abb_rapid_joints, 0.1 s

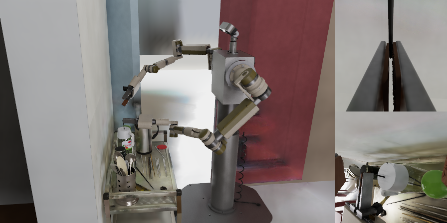R joints -7 44 -97 -94 -30 -122, 652 -157 397, 51 65 -57, 10 -70 -71, 84. L joints 45 89 -66 52 69 71, 646 8 322, 100 -7 5, 7 100 0, 2. Camera 552 1717 1000, -9 -93 -34, -100 10 0
T_ROB_R: MoveAbsJ [-7.2,44.4,-96.6,-94.4,-30.1,-121.6], vmax, fine, tool0;
T_ROB_R: g_MoveTo 84.0;
T_ROB_L: MoveAbsJ [45.1,89.3,-66.1,52.3,69.2,70.5], vmax, fine, tool0;
T_ROB_L: g_MoveTo 2.0;

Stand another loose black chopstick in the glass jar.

T_ROB_L: MoveAbsJ [47.5,90.2,-62.3,55.6,68.2,67.4], vmax, fine, tool0;
T_ROB_L: g_MoveTo 0.0;
